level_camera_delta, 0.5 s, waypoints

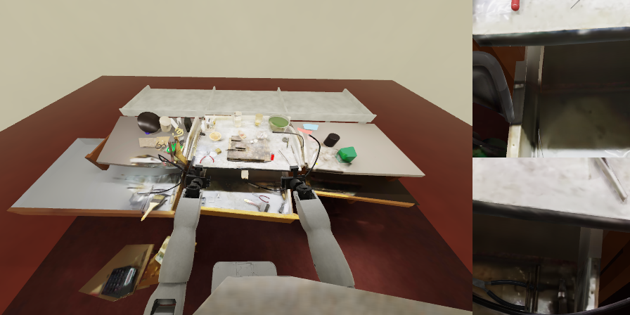R 336 732 431, 6 62 78, 99 -14 3, 89. L -233 734 437, -10 63 77, 99 16 0, 89. Base. Camera 1114, 0 77 63, 100 0 0

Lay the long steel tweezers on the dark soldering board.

R500500500 L500500500500500500499 B526502500
